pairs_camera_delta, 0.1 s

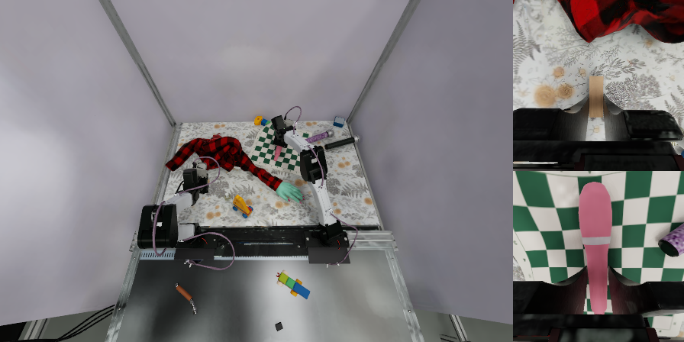R 147 -165 1185, 14 -8 99, 94 31 -11, 36. L -279 77 1051, 8 -28 96, 100 7 -6, 24. Camera 957, -2 -51 -86

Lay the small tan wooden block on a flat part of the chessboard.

R: position x=+1 y=-3 z=-7 rotation rx=+0.0 ry=-0.2 rz=-0.4 grip=-36 | L: position x=+0 y=-3 z=-4 rotation rx=+0.1 ry=-0.1 rz=+0.0 grip=-24
